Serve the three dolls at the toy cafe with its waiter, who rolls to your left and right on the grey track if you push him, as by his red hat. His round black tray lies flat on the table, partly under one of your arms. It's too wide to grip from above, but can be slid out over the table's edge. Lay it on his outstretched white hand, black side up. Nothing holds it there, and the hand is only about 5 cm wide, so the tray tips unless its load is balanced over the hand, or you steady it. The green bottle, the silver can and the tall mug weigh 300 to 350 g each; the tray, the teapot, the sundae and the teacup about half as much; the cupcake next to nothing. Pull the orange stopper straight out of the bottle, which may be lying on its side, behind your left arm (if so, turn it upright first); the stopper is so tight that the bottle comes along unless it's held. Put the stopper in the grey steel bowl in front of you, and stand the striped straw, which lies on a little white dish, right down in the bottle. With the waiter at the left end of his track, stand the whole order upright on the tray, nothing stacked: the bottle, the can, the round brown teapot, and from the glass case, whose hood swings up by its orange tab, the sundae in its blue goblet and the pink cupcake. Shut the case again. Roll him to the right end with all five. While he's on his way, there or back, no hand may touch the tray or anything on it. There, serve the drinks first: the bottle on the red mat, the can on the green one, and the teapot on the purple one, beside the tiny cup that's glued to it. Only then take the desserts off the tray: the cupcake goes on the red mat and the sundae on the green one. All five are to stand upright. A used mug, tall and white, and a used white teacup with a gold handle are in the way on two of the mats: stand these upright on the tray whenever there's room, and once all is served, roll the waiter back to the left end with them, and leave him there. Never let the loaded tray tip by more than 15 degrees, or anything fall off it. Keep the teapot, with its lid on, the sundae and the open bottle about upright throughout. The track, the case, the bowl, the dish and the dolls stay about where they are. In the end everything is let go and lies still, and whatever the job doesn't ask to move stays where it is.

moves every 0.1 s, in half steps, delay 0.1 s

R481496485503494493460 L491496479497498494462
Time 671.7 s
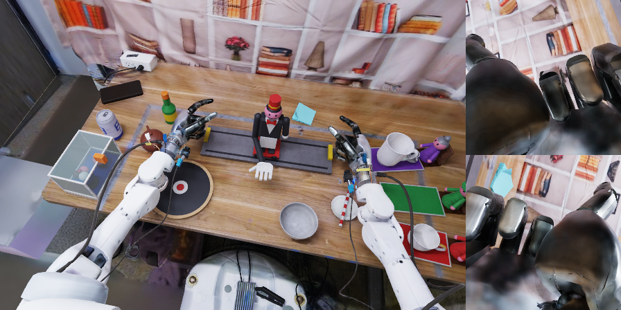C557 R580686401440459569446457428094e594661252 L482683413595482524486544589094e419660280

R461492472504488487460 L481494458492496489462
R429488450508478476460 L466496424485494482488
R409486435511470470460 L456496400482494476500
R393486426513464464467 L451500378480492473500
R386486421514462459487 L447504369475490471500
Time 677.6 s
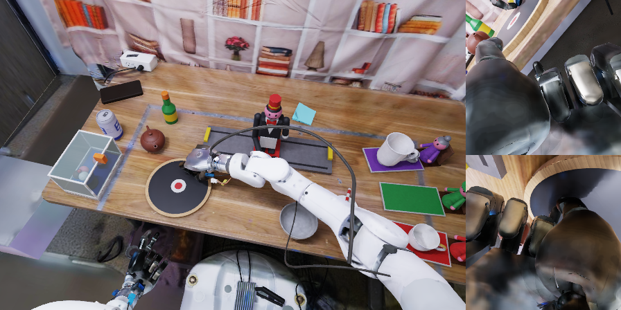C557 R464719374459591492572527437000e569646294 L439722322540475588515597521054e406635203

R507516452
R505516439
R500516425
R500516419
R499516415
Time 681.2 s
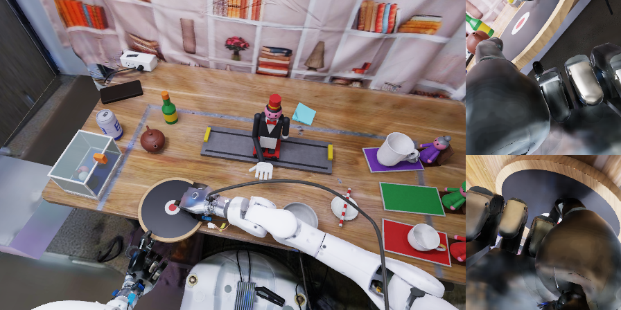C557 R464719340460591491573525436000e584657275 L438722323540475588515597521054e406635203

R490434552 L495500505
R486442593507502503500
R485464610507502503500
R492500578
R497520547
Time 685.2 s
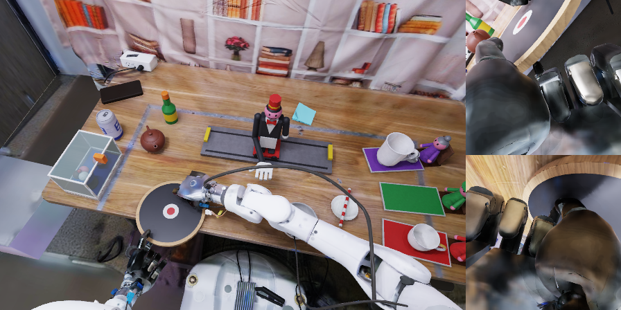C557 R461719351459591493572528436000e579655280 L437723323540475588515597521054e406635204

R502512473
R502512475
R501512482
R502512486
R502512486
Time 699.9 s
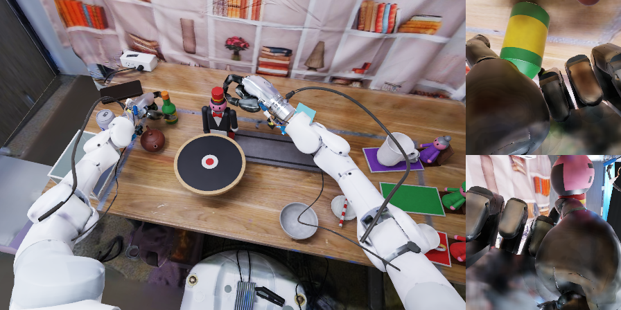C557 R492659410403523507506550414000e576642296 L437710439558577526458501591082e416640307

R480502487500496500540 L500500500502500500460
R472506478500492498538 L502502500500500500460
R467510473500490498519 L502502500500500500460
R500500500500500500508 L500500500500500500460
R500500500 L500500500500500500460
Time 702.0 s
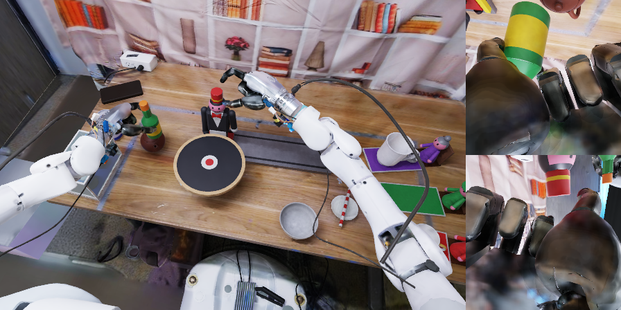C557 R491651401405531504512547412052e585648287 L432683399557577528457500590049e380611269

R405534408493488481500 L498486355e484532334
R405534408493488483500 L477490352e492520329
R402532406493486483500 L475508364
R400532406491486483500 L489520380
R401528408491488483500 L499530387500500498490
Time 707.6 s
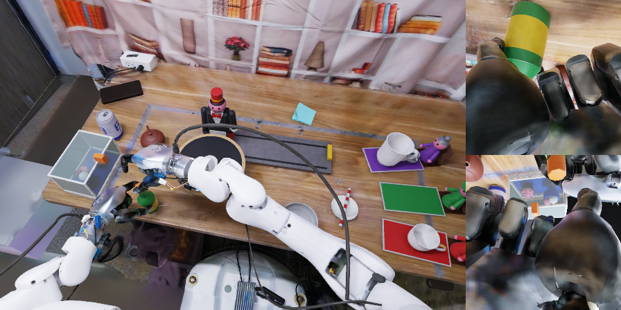C557 R432675346428564473550521416052e563657281 L431710347560575528458500591049e383622230

L497508496
L497508496
L497508496
L497508496
L497508496
L497508496
L497508496
L497508496
L497508496
L497508496
R505518505 L497508496
R510534511 L497508496
R509548509 L497508496
R504546501 L497508496
R499540496 L497508496
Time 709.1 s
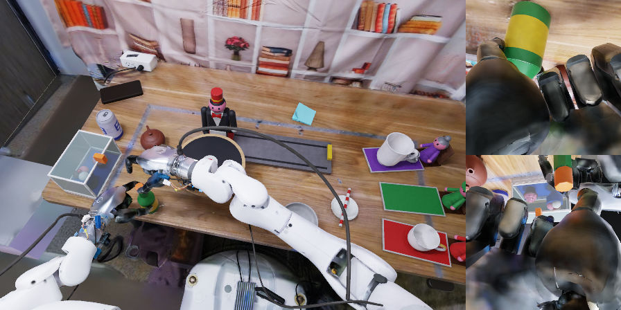C557 R433680348428564474549521416052e564657281 L431710347560575528458500591049e383622230

R499534494 L497508496
R499528496 L497508496
R499524496 L497508496
R499522496 L497508496
R499522496 L497508496
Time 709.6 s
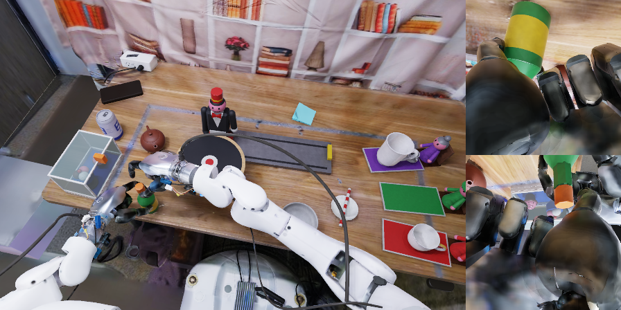C557 R433686348428564474549521415052e564658280 L431710347560575528458500591049e383622230

R499522496 L497508496
R499518496 L497508496
R499512496 L497508496
R499508496 L497508496
R499506496 L497508496
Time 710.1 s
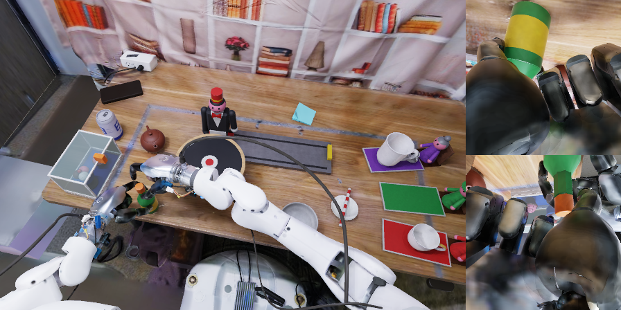C557 R433689347428564474549521415052e564658280 L431710347560575528458500591049e383622230

R499506496 L497508496
R500504498 L497508496
L497508496
L497508496
L497508496
L497508496
L497508496
L497508496
L497508496
L497508496
R500500500500500500460 L497508496
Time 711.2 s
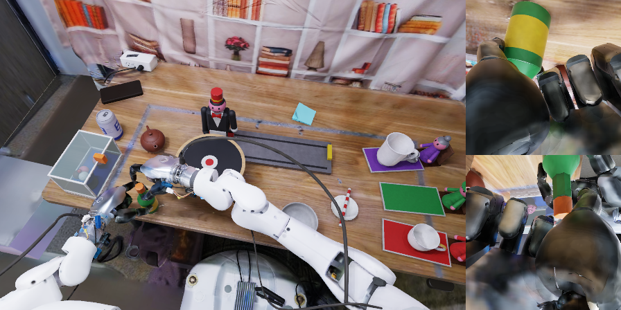C557 R433689347428564473549521416052e564658280 L431710347560575528458500591049e383622230

R500500500500500500460 L497508496
R500500500500500500472 L497508496
R500500500500500500481 L497508496
R500500500500500500481 L497508496
R500500500500500500481 L497508496
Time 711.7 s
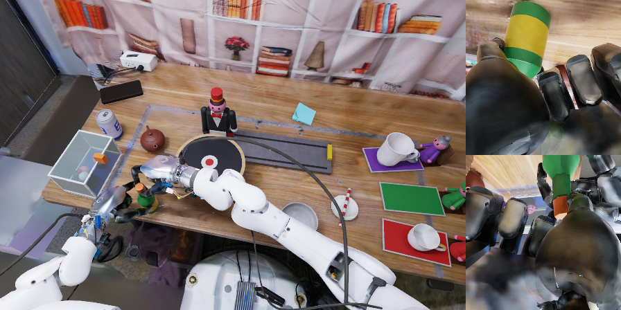C557 R433689347428564473550521416023e564658280 L431710347560575528458500591049e383622230

L497508496
L497508496
L497508496
L497508496
L497508496
L497508496
R500492500 L497508496
R500484500 L497508496
R500468500 L497508496
R498454500 L495508497
R496430503 L492508499
R495412505503500506490 L490508500
R495440505 L490508500
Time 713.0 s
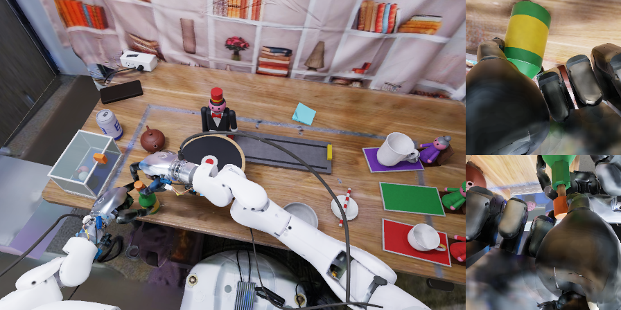C557 R434685347429565473550519415023e564657280 L432710346560575528458500591049e383622230

R496476503 L490508500
R500494500 L490508500
R500496500 L490508500
R500496500 L490508500
L490508500
L490508500
L490508500
L490508500
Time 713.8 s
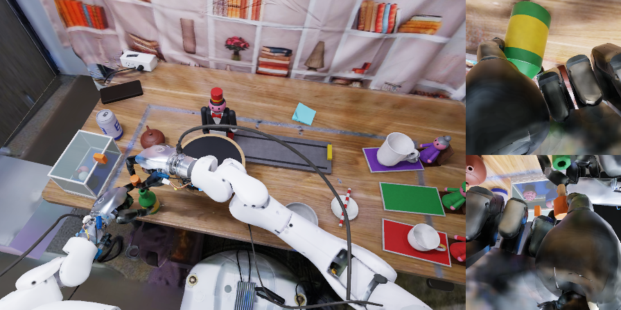C557 R433677347428564474549521415023e565657281 L432710346560575528458500591049e383622230

L490508500
L490508500
L490508500
L490508500
R522498497500502498490 L490508500
R544498495499506496490 L490508500
R578498492499512494490 L490508500
R599500487499514492490 L490508500
R617500482499516492490 L490508500
R627500482499518492490 L490508500
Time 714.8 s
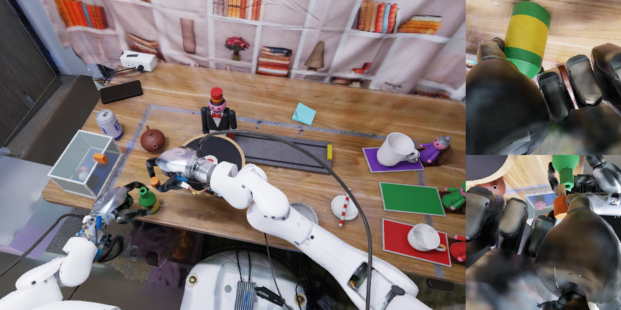C557 R450677345429567478543517411023e575659274 L432710346560575528458500591049e383622230

R633502481498520490490 L490508500
R633504481498520490490 L490508500
R630506480498520490490 L490508500
R632510479496520490490 L490508500
R634512479496520490490 L490508500
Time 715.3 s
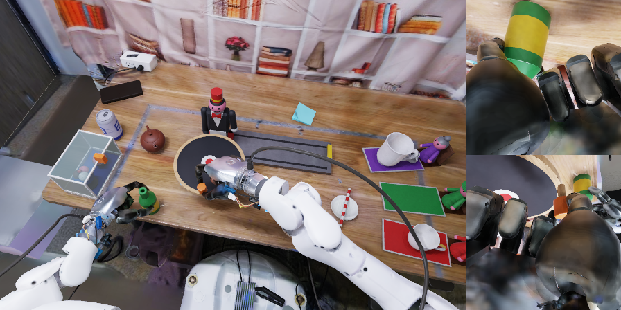C557 R482678340432572489529512405023e596658258 L432710346560575528458500591049e383622230

R635516481498518488490 L490508500
R633522483498518488490 L490508500
R633526483498520488490 L490508500
R633534483498520488490 L490508500
R631538482498518488490e568410433 L490508500
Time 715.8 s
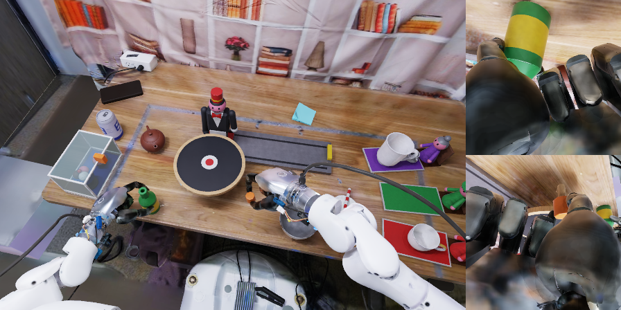C557 R514683336437578498514508401023e614646240 L432710346560575528458500591049e383622230

R633542481498518488490e561402438 L490508500
R635542481498520486490 L490508500
R621548481496518488490 L490508500
R609556483496514488490 L490508500
R565560490499508492490e492502459 L490508500
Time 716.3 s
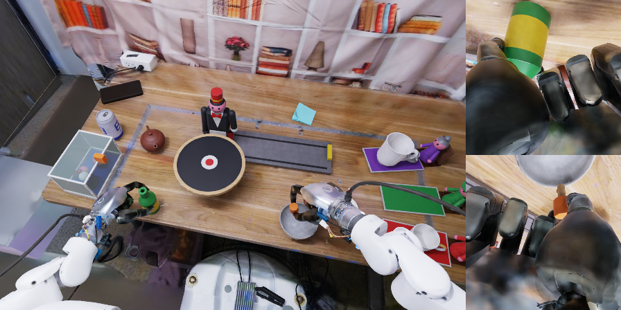C557 R541691333443582505500506400023e626626227 L432710346560575528458500591049e383622230

R527562494e479540469 L490508500
R501540492 L490508500
R499518496 L490508500
L490508500
L490508500
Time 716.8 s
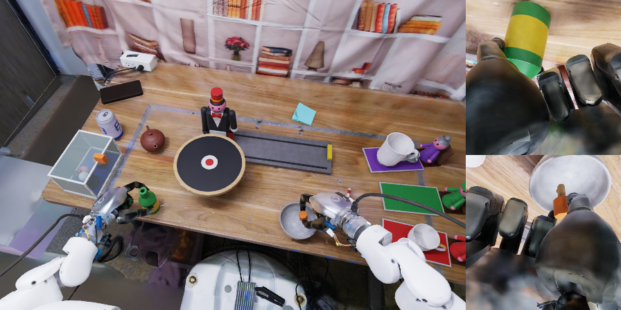C557 R550701331446584507496505400023e625628221 L432710346560575528458500591049e383622230

L490508500
L490508500
L490508500
L490508500
L490508500
L490508500
L490508500
L490508500
L490508500
R502510500 L490508500
R502518500 L490508500
R502522498 L490508500
R500518498 L490508500
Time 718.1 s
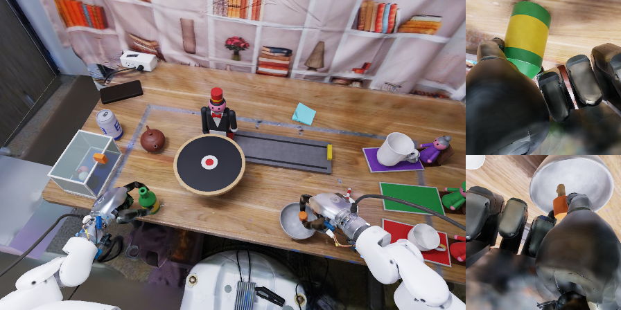C557 R550703331446584507496506400023e624629221 L432710346560575528458500591049e383622230

R502516500e489518492 L490508500
R502516500e489520492 L490508500
R502516498 L490508500
R502512498 L490508500
R500506498 L490508500
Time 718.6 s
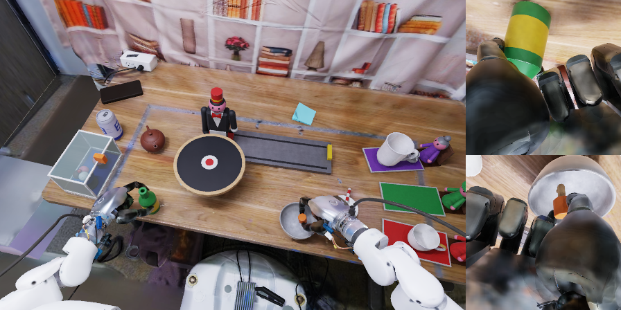C557 R550707331446584507496506400022e622632219 L432710346560575528458500591049e383622230

L490508500
L490508500
L490508500
L490508500
L490508500
L490508500
L490508500
L490508500
L490508500
L490508500
L490508500
L490508500
R500500500498500500519 L490508500
R500500500498500500519 L490508500
R500500500500500500516 L490508500
L490508500
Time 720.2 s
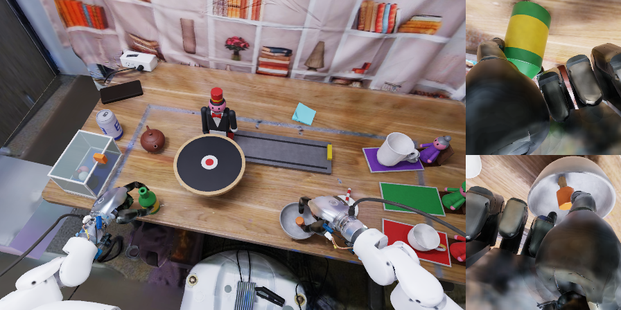C557 R550707331446584506496505400034e622632220 L432710346560575528458500591049e383622230

L490508500
L490508500
L490508500
L490508500
L490508500
R500478500 L490508500
R500454500 L490508500
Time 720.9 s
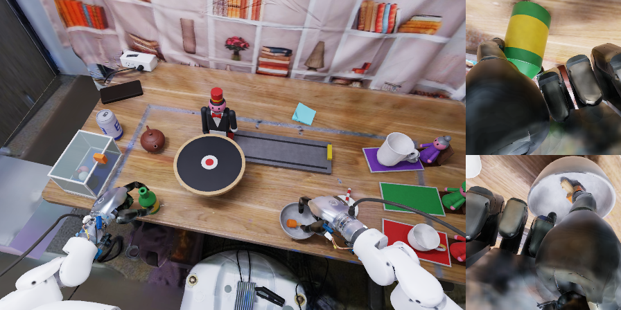C557 R550707331446584506496505400036e623631219 L432710346560575528458500591049e383622230

R509430507511492492500 L490508500
R517424507520486485500 L490508500
R531448505532474475500e511456468 L490508500
R539476502542464469500e501468455 L490508500
R550500496539464468500 L490508500
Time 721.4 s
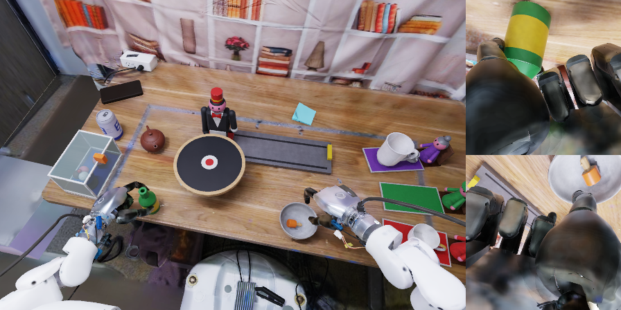C557 R554693332456589515513523404036e626623216 L432710346560575528458500591049e383622230

R554504498539466466500 L490508500
R555508502537464464500e499484478 L490508500
R555514502532462461500e498492486 L490508500
R562522507525462456500 L490508500
R562526509519462453500 L490508500
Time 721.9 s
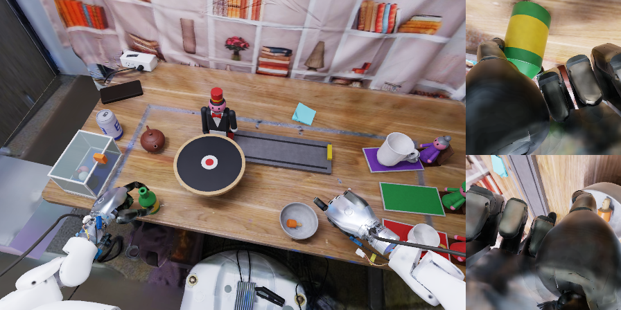C557 R566695332478591534555541427036e626618211 L432710346560575528458500591049e383622230

R560538509510464448500 L490508500
R558546509506464444500e510492537 L490508500
R552546510502466449500e508500537 L490508500
R547540515501472453500 L490508500
R530536513501480467500 L490508500
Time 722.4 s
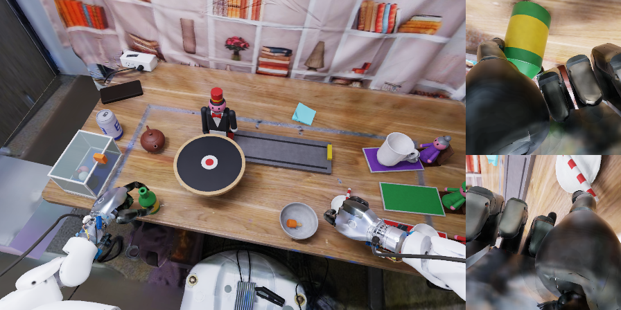C557 R579705333506592538586515451036e629614218 L432710346560575528458500591049e383622230

R517540505499488482500e501514522 L490508500
R508526501499494492500e496524503 L490508500
R498506502 L490508500
R497494507 L490508500
R498498502 L490508500
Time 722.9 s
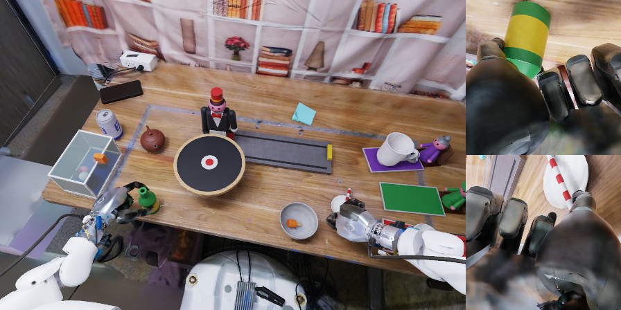C557 R584712334517590539592500460036e630614224 L432710346560575528458500591049e383622230

R498498502 L490508500
R498496502 L490508500
L490508500
L490508500
L490508500
L490508500
L490508500
L490508500
L490508500
R495508497500502500500 L490508500
R493518491502504500500 L490508500
R495516491e486538474 L490508500
R495516495e484546474 L490508500
R496512503 L490508500
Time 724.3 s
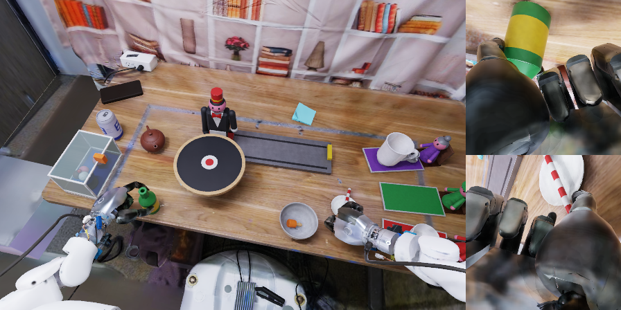C557 R583715333518590540591499459036e628618221 L432710346560575528458500591049e383622230

R499510506 L490508500
R502518500e486530490 L490508500
R504518499e484536488 L490508500
R502518500 L490508500
R502510502 L490508500
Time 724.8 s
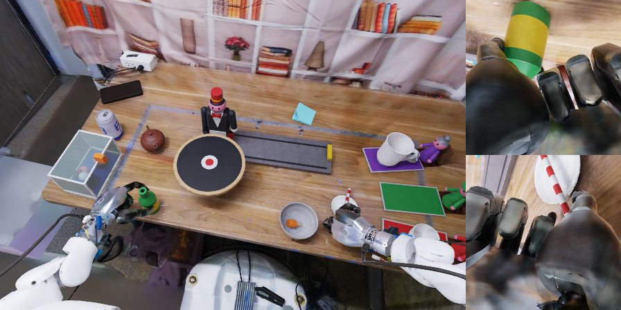C557 R582718333518590540591500459036e625625219 L432710346560575528458500591049e383622230

R502506502 L490508500
R502504502 L490508500
R504504499 L490508500
R504504499 L490508500
R504502499 L490508500
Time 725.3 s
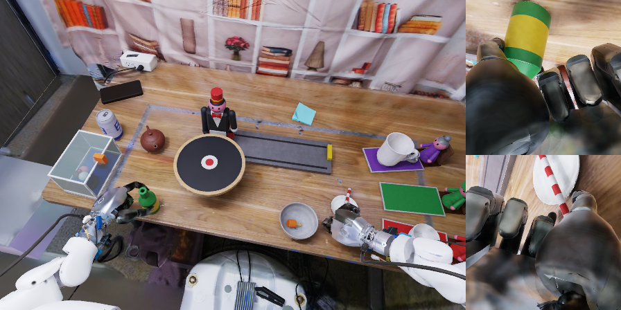C557 R582719334518590540591500459036e625626219 L432710346560575528458500591049e383622230

L490508500
L490508500
L490508500
L490508500
L490508500
L490508500
L490508500
L490508500
R500500500500500500463 L490508500
R500500500500500500463 L490508500
R500500500500500500495 L490508500
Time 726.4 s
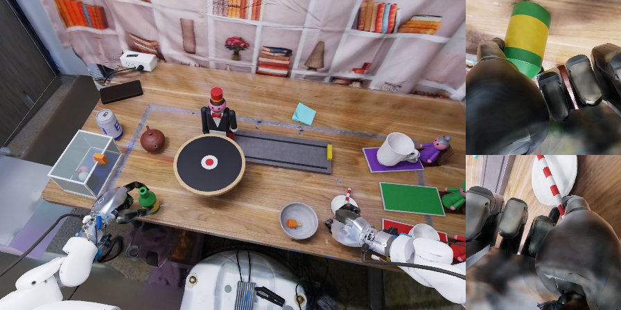C557 R582719333518590540591500459009e625626219 L432710346560575528458500591049e383622230

L490508500
L490508500
L490508500
L490508500
L490508500
L490508500
L490508500
R500478500 L490508500
R500456500 L490508500
R483424505496502501498 L490508500
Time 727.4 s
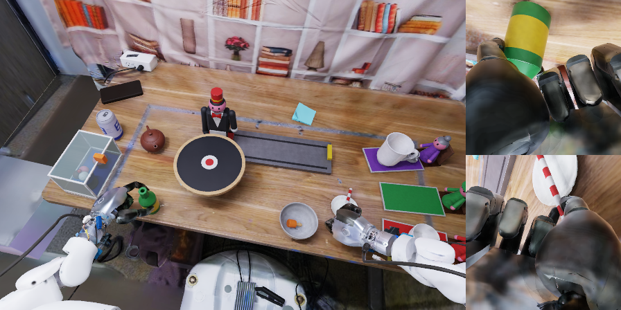C557 R583718333518590539591500458005e625625219 L432710346560575528458500591049e383622230

R464408506492504503498 L490508500
R428404515487508510498e502512526 L490508500
R402414519480512513498e499532557 L490508500
R385416526480512515498 L490508500
R385416530482512515498 L490508502
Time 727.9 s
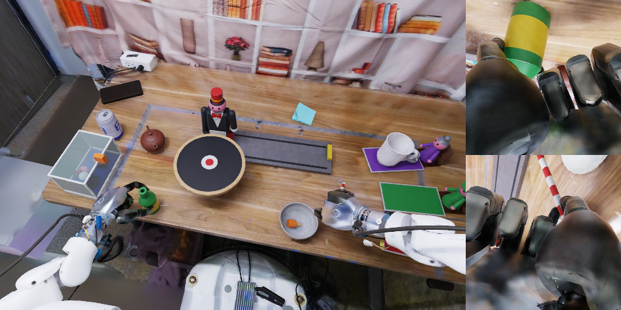C557 R567698334512597523586501449005e626626226 L432710346560575528458500591049e383622230

R385422528480512515498 L490508500
R381422529480512515498 L490508500
R379422529480514515498 L490508500
R374422526478514518498 L490508500
R372424524479514520498 L490508500
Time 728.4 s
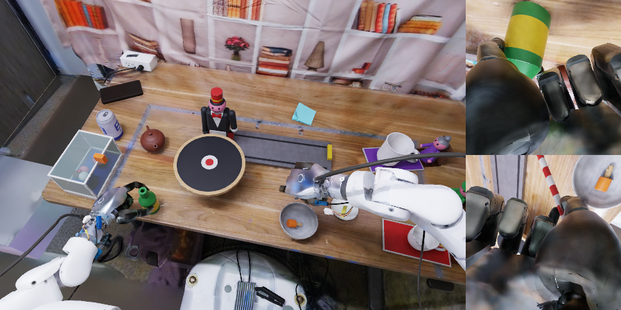C557 R540681338500600499576499436005e621636251 L432710346560575528458500591049e383622230

R370430522477514520498 L490508500
R370438520475516520498 L490508500
R367442519473516520498e430496612 L490508500
R365450517473516520498e436480607 L490508500
R370456520472516516498 L490508500
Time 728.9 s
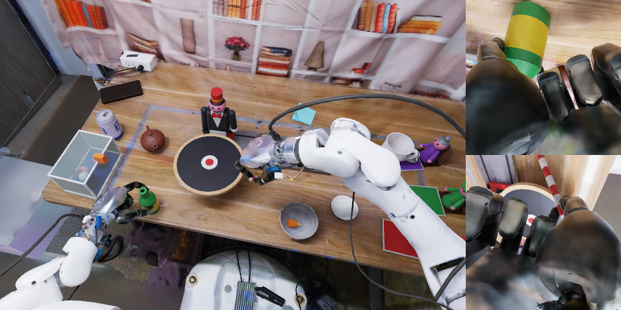C557 R509666343480595477565495424005e603644277 L432710346560575528458500591049e383622230

R365466515471516519498 L490508500
R362468513471518521498e416480574 L490508500
R364478513471518519498e425472564 L490508500
R369484516472518516498 L490508500
R366492513471518519498 L490508500
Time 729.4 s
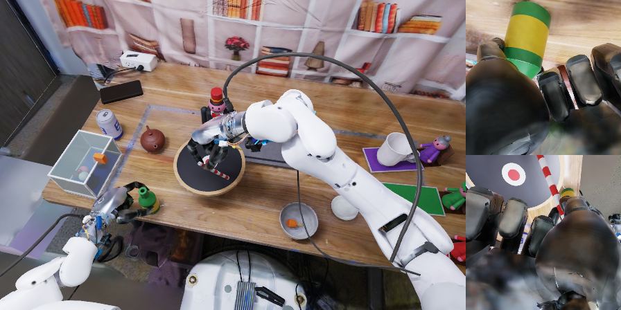C557 R477658348458581459553485416005e582640296 L432710346560575528458500591049e383622230

R364496511469518521498e410482534 L490508500
R362498513467518521498e411476528 L490508500
R370498520470520517498 L490508500
R377498515472518516498 L490508500
R384498508472516516498 L490508500
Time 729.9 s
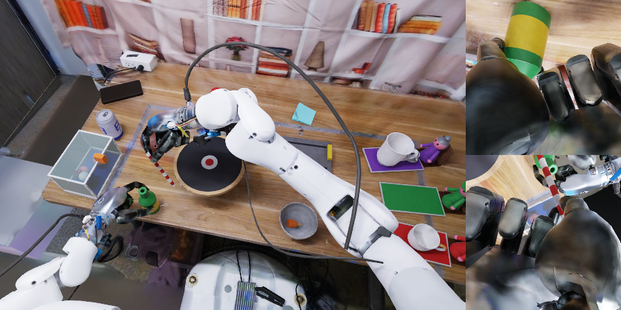C557 R444657352437559449542470414005e560637302 L432710346560575528458500591049e383622230

R416508505479512511498 L490508500
R444514505487508508498 L490508500
R474510502493504505498 L490508500
R492502499e501494504 L490508500
R498496500e507492507 L490508500
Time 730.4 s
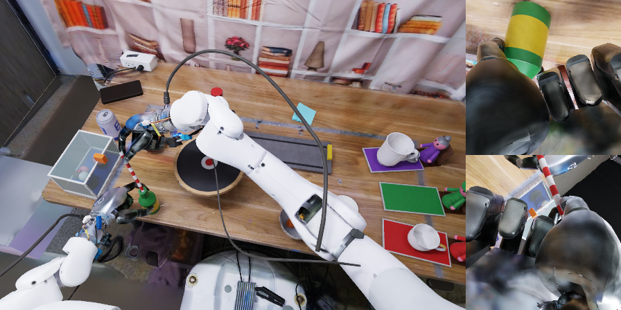C557 R428659353429546447538462416005e546636300 L432710346560575528458500591049e383622230

L490508500
L490508500
L490508500
L490508500
L490508500
L490508500
L490508500
L490508500
L490508500
L490508500
R500514500 L490508500
R500526500502500500498 L490508500
R500524500 L490508500
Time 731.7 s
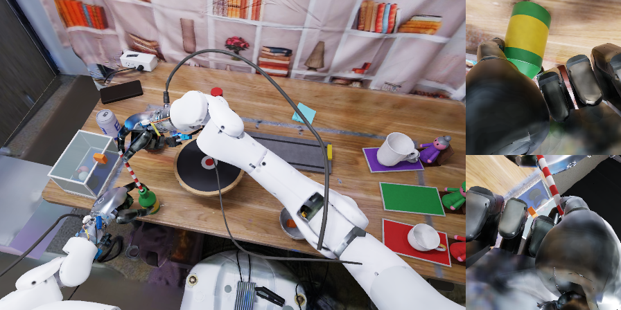C557 R428658354429546447538463416005e547635301 L432710346560575528458500591049e383622230

R502516500 L490508500
R499510506 L490508500
R495514509 L490508500
R495516509 L490508500
R495512509 L490508500
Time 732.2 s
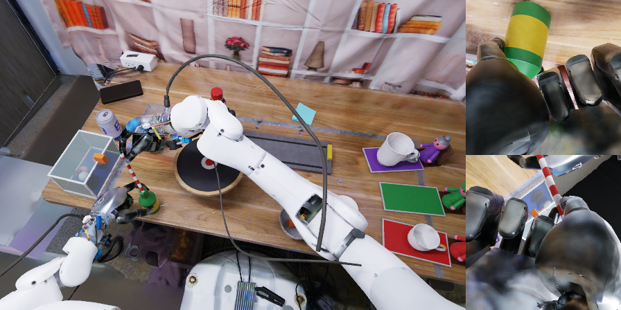C557 R428662355429547448538463415005e546636301 L432710346560575528458500591049e383622230

R495510509e502486510 L490508500
R493510507e504486512 L490508500
R500514510 L490508500
R499516508 L490508500
R509510493511502506498 L490508500
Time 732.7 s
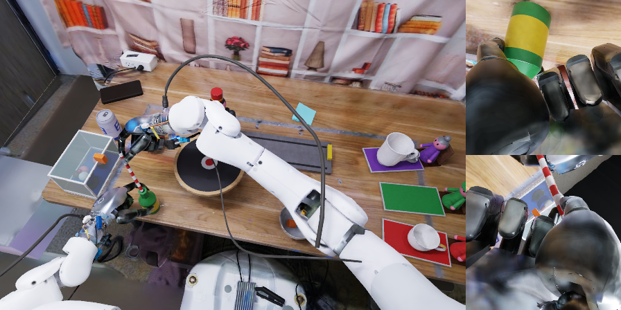C557 R426664356429546447538463416005e547635301 L432710346560575528458500591049e383622230

R517502479523502515498 L490508500
R522504470525500518498 L490508500
R520506471523500517498 L490508500
R518508475518500513498 L490508500
R513506482511500508498e533524479 L490508500
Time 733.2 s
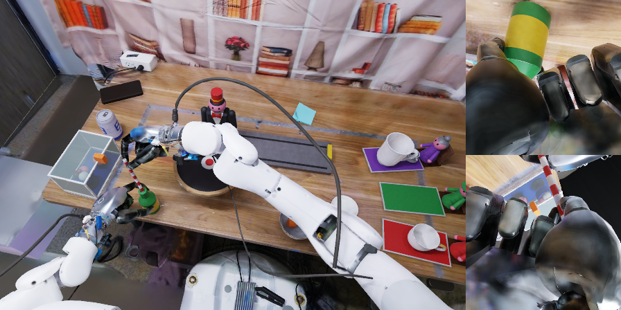C557 R430664352423546456541483410005e557646294 L432710346560575528458500591049e383622230

R510506484509500507498 L490508500
R510506486509498507498 L490508500
R510508484509498507498 L490508500
R510508486509500507498 L490508500
R510508484509500507498 L490508500
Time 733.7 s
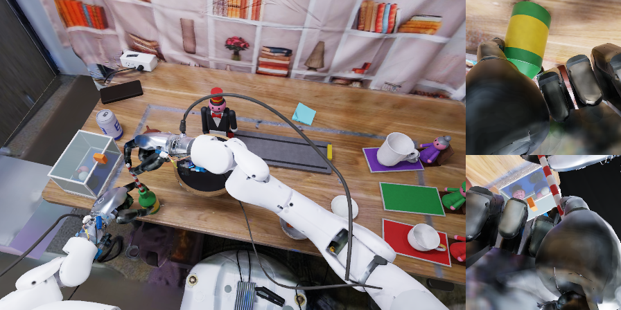C557 R432665348420545460542495409005e563651289 L432710346560575528458500591049e383622230

R506508487507500505498 L490508500
R503508491 L490508500
R501506496 L490508500
R502504498 L490508500
R502504498 L490508500
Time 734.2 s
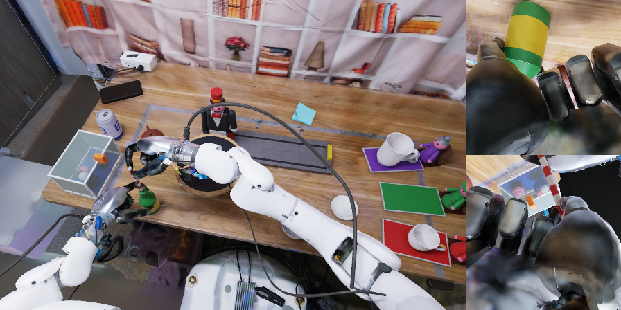C557 R433665347418544462542500409005e566653286 L432710346560575528458500591049e383622230

L490508500
L490508500
L490508500
L490508500
L490508500
L490508500
L490508500
L490508500
L490508500
R500530500 L490508500
R500554500 L490508500
R502570502 L490508500
R500544502 L490508500
R500534502 L490508500
